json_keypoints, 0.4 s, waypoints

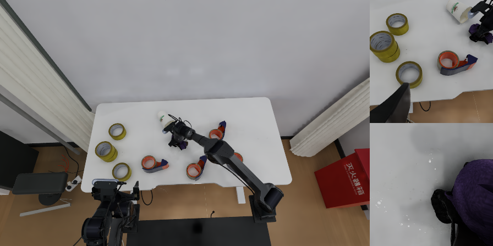R 397 65 24, 9 6 -99, 63 -78 1, 24. L 85 292 356, 72 -8 -68, -8 -100 2, 124. Camera -100 35 1180, 47 -1 -88, -6 -100 -2
{"right": {"points": [386.7, 57.4, 143.3, 383.3, 81.9, 23.9, 410.9, 47.6, 24.2]}, "left": {"points": [-1.8, 300.8, 438.3, 79.3, 219.9, 357.8, 91.2, 363.4, 354.4]}}

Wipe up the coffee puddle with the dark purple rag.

{"right": {"points": [402.9, 16.0, 134.5, 400.9, 33.8, 14.8, 421.0, 9.1, 15.0]}}
